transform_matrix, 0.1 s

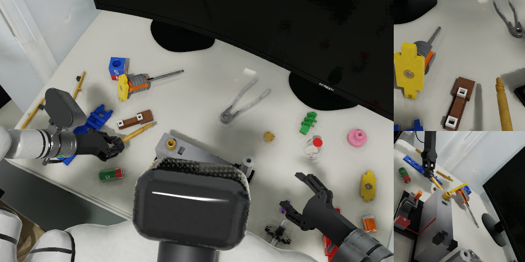R 216 -180 191, 66 63 -41, 68 -28 68, 62. L 323 224 62, 39 -51 -76, -71 -70 11, 24. Camera -44 -20 981, 42 5 -91, 13 -99 0
right matrix: -0.315 0.679 0.663 0.216 0.726 -0.277 0.629 -0.180 0.611 0.679 -0.406 0.191; gripper: 0.062
left matrix: 0.590 -0.705 0.394 0.323 -0.495 -0.701 -0.513 0.224 0.638 0.107 -0.763 0.062; gripper: 0.024

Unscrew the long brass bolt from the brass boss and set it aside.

right matrix: -0.314 0.680 0.663 0.216 0.726 -0.277 0.629 -0.180 0.611 0.679 -0.407 0.191
left matrix: 0.485 -0.764 0.425 0.322 -0.582 -0.645 -0.495 0.238 0.652 -0.007 -0.758 0.037; gripper: 0.000
